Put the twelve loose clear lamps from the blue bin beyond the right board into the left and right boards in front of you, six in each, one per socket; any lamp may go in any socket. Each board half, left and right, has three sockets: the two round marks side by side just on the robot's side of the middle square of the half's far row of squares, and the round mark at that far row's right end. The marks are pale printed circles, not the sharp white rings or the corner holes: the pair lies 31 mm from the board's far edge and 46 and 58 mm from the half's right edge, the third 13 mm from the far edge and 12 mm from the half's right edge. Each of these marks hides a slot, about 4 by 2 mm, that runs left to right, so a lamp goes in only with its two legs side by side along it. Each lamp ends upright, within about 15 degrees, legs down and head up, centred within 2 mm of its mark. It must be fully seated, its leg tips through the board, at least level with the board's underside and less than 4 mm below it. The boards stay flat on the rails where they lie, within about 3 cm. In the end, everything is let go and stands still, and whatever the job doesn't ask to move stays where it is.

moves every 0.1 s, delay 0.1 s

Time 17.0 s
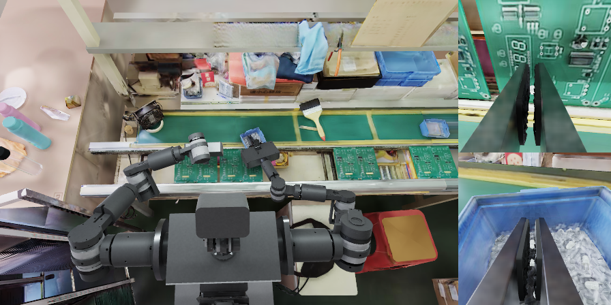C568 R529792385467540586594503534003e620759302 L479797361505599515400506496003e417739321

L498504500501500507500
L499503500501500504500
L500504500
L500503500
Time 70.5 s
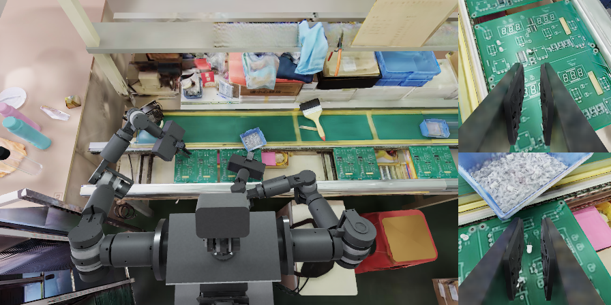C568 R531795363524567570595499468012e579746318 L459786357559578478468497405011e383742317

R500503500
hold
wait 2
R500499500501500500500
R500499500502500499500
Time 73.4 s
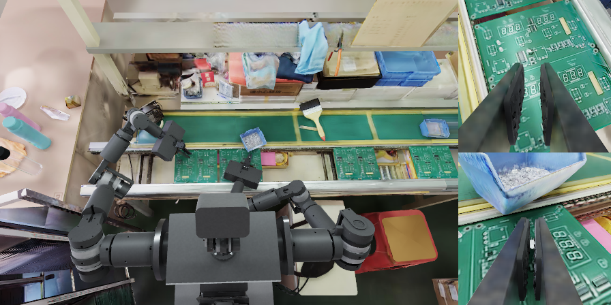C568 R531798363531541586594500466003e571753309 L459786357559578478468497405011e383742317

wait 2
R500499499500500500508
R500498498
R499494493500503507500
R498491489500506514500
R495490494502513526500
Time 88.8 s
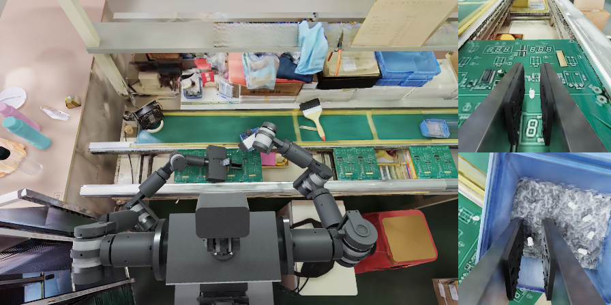C568 R529792377485596522580499560012e592741323 L519796347591541502502499400011e407771293

hold
hold
R498501500 L502501500
R497502501 L503502500
R498504501 L502504500
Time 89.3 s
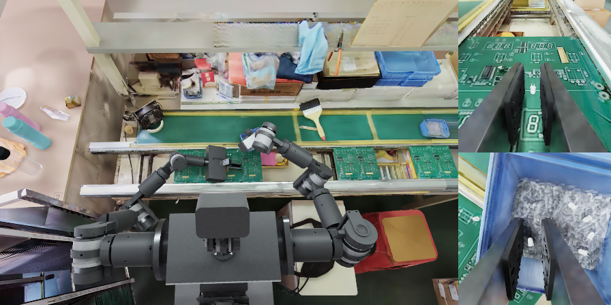C568 R528792377485596522580499560012e592741323 L519797347591541502502499400011e406770293

R500505500 L501505500
R500503500 L500503500e494498504
Le493498504
hold
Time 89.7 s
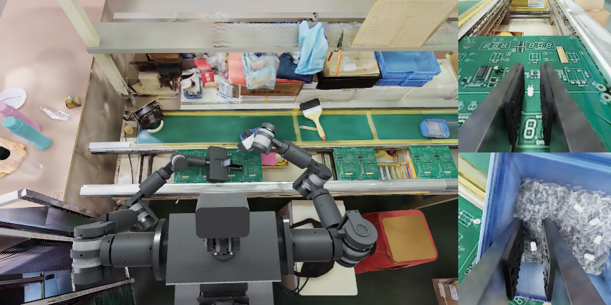C568 R528794377485596522580499559012e592741323 L520798347591540501502499400011e406770294

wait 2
L499500501
L498501502
L499501501
hold
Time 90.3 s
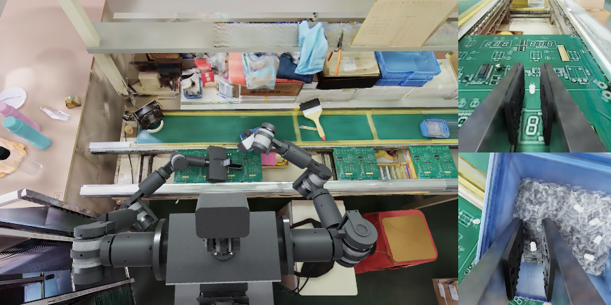C568 R528794377485596522580499559012e592741323 L520798347591540501502499400011e405770295

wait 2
R500500500499500500495
R500500500500500500495
R500500500500500500495
R500500500500500500495
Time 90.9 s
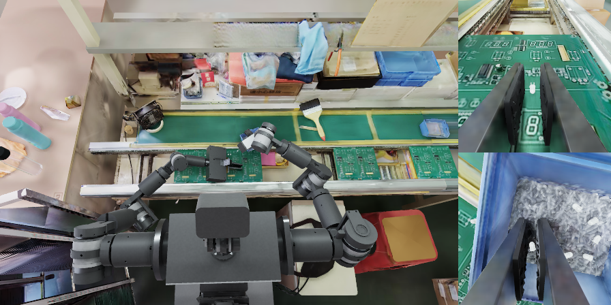C568 R528794377485596522580499559003e592741323 L520798347591540501502499400011e405770295

hold
hold
hold
R500500500500500500508
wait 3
L500500500500500500495
L500500500500500500495
L500500500500500500496
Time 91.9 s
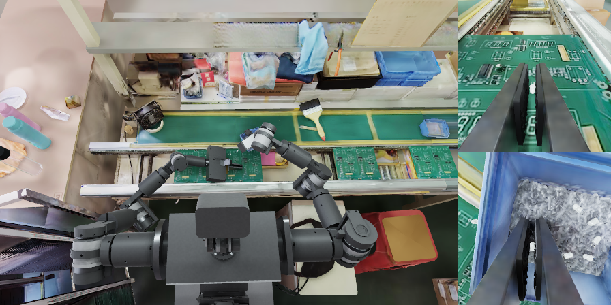C568 R528794377485596522580499559003e592741323 L520798347591540501502499400003e405770295

hold
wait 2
R500499500499501500500 L500499500501500500508
R500498500499502500500 L500498500502500501500
R500489500498509501500 L495495501510504503500
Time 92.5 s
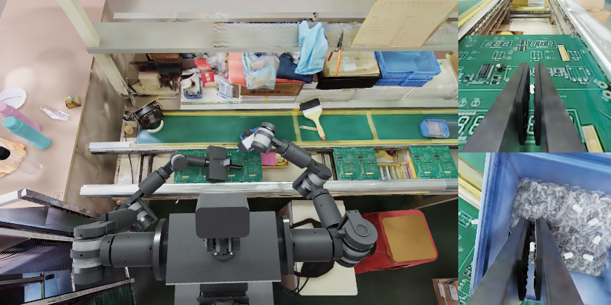C568 R528793377485596522581499559003e591740323 L520797347591541502502500400003e404769295

R500481499496515502500 L489492502518508505500
R500471497494528502500 L479491504530515508500e478488517
R501465495492539502500 L471492506540521510500e473485518
R501479486491544502500 L468492507543524511500
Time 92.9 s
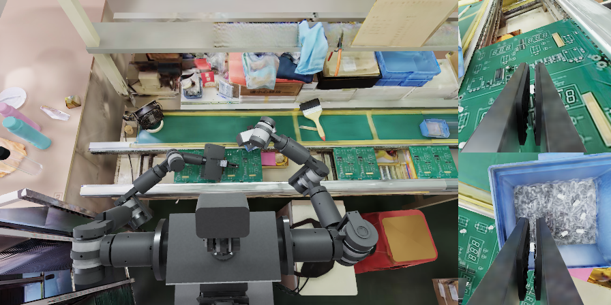C568 R529783376491598518598506520003e586737324 L512794348586550502479541411003e397765300

R501495478491547502500 L468492507543526511500
R502508473493548500500e480515490 L467491507542528511500
R502514471494547499500e481519487 L467491507541529511500e481484511
R502517470495547498500 L463493508537529514500e486483512
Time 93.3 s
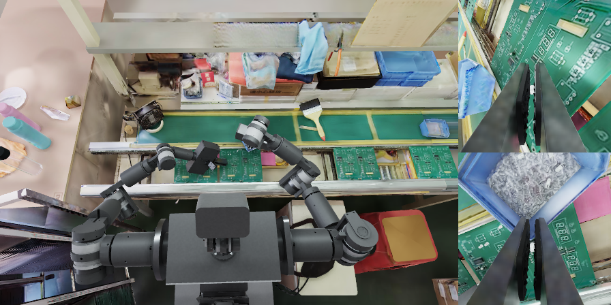C568 R531784365501599510585505448003e578738322 L498791351577564504441574469003e387757307

R503517470496548497500 L460496508533527517500
R503517472498546497500 L455500512522519523500
R502517474499543496500e492512489 L451505513512510528500
R502518481499535496500e496507494 L452507514505500529500e518485516
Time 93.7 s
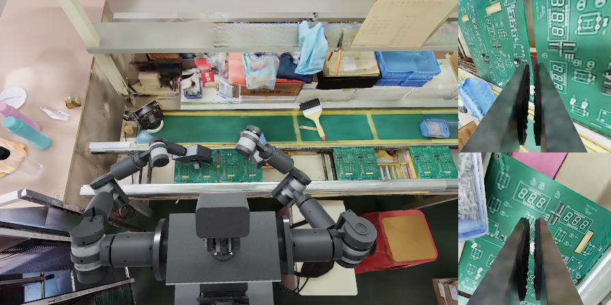C568 R532791354511599503531500405003e572745316 L479791354554584508416553513003e384748314

R502519488500528497500 L454509514501491528500e528494511
R501513494500517498500 L457510512500489527500
R500507498500507499500 L456510513501489528500
R500505500500504499500e506495505 L473506509501494518500e523502502
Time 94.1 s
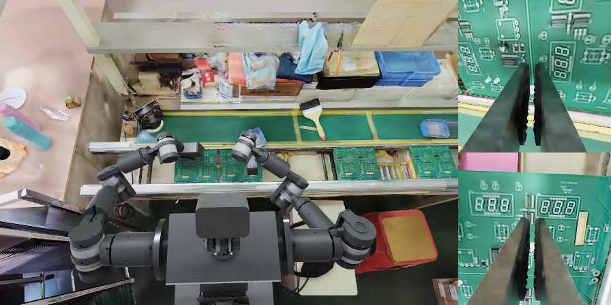C568 R533796351514599500504500400003e571747315 L459796359513598512401513498003e391743319

R500505500500504499500e508494507 L491502503501499507500e518514494
R501504501500505499500 L496503500500499503500
R500504500500506499500 L496502501501499503500
R500504500500504500500 L496502501501499503500e511511494
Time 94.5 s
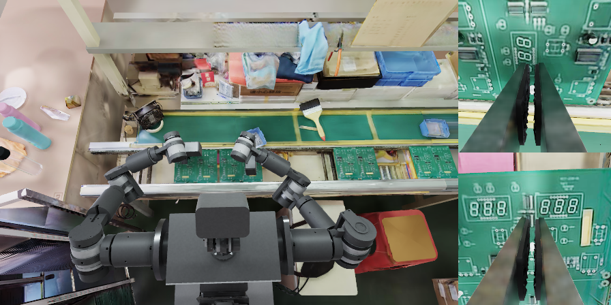C568 R533798350516599499497499400003e572746316 L456797360505599513400505497003e398744319

R500504500 L496503501500500503500e514514492
R500503500e507496505 L496503500500500504500
Re508494507 L496501501501500505500
L498502501
